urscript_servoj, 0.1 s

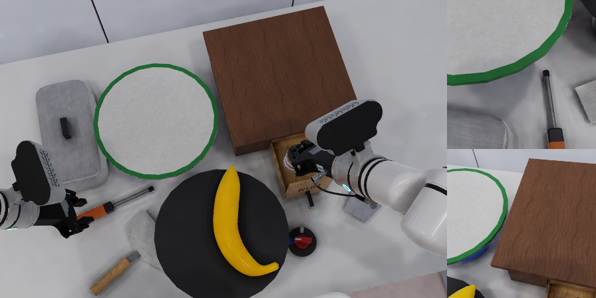R joints 11 98 -112 -122 -153 -75 209, 367 -171 159, 55 22 -81, 29 -95 -6, 18. L joints -42 -83 132 45 74 59 -95, 384 213 55, 8 -43 -90, -98 -19 0, 29. Camera 109 27 1024, 32 -8 -94, -25 -97 0
servoj([0.1937, 1.7026, -1.9478, -2.1333, -2.6750, -1.3036, 3.6555]) # right
rq_move(181) # right
servoj([-0.7278, -1.4515, 2.3112, 0.7783, 1.2936, 1.0244, -1.6594]) # left
rq_move(134) # left

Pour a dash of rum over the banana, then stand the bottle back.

servoj([0.2225, 1.7120, -1.8442, -2.2199, -2.5239, -1.3573, 3.6908]) # right
rq_move(255) # right
rq_move(130) # left
